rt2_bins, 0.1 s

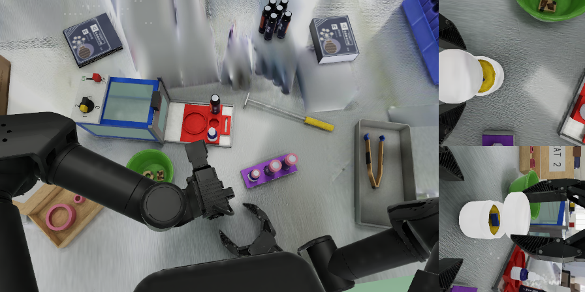R 180 -36 45, 68 66 -33, 70 -72 0, 99. L 219 16 108, -1 0 -100, 26 -97 0, 73. Camera 176 -2 830, 27 -1 -96, -5 -100 0

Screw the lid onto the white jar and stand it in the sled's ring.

0 128 130 127 128 129 129 20 128 128 128 128 128 128 179
